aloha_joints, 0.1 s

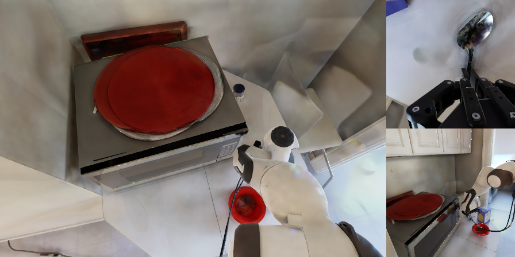R joints -1 48 -17 -105 12 165 15, 654 -230 16, 19 -19 -96, 57 82 -5, 10. Camera 344 131 923, 45 -3 -89, -7 -100 0
[-0.013, 0.836, -0.297, -1.832, 0.201, 2.874, 0.263, 0.11]

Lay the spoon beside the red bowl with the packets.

[0.005, 0.788, -0.316, -1.864, 0.194, 2.856, 0.263, 0.00]
